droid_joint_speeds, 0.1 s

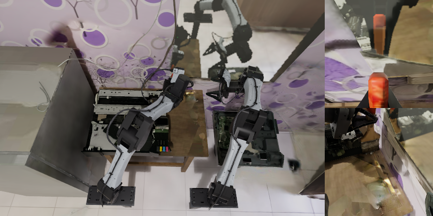R joints -18 143 133 -78 -65 -87, 510 -236 160, 29 86 -42, 94 -33 -2, 98. L joints -34 133 102 -2 -37 -6, 567 -32 138, 89 12 -43, 2 -97 -23, 10. Camera -88 22 994, 49 -1 -87, 2 -100 2

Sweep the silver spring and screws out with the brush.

[0.00, 0.00, 0.00, 0.00, 0.00, 0.00, 0.00, -0.05, 0.08, 0.15, -0.09, -0.04, -0.03, 1.00]
